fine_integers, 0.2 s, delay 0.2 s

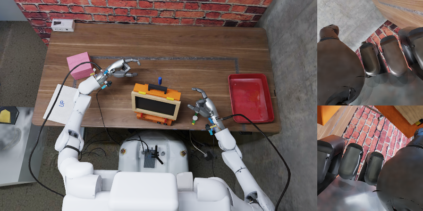R 432 -192 218, 27 95 17, -93 22 28, 94, tips -33 -105 249, -34 -216 249, -3 -137 150, 18 -140 143, 34 -152 127. L 595 92 215, -21 -97 -13, 97 -19 -15, 52, tips -50 136 240, -51 198 239, -19 146 142, 0 150 132, 19 159 122. Camera 29 -29 1306, 32 0 -95, 3 -100 1
43228,-19228,21845,-7348,13409,12894,9400,-3303,-10459,24912,-3409,-21634,24912,-337,-13711,14995,1815,-14014,14284,3408,-15178,12680,59502,9239,21457,13975,13197,-13940,5244,-5002,13604,23976,-5059,19812,23938,-1900,14558,14182,-21,15049,13160,1896,15879,12215

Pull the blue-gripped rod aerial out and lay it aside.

39655,-18916,22645,-7873,13248,13118,9400,-3302,-10459,24912,-3409,-21634,24912,-336,-13711,14995,1815,-14014,14284,3408,-15178,12680,57897,6361,24142,16837,12132,-13669,5451,-5000,13608,23975,-5059,19812,23938,-1900,14558,14182,-21,15049,13160,1896,15879,12215
